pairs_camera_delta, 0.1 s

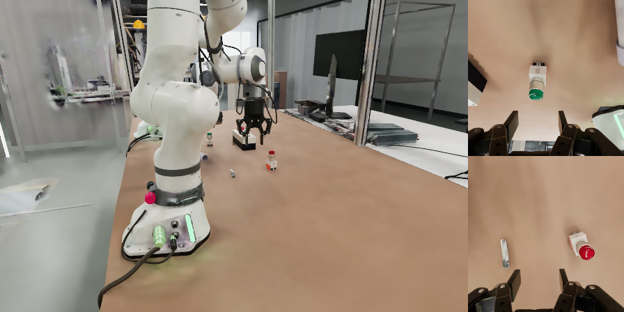R 80 -52 1156, 2 98 21, 99 -6 15, 56. L -133 -154 1478, -9 45 89, -98 10 -16, 58. Camera 454, -1 -94 -33

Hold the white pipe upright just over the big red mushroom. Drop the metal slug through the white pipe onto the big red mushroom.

R: position x=-38 y=+15 z=-11 rotation rx=-3.9 ry=+0.9 rz=-0.7 grip=-1 | L: position x=-10 y=+11 z=-16 rotation rx=-7.1 ry=-3.1 rz=-4.3 grip=+1
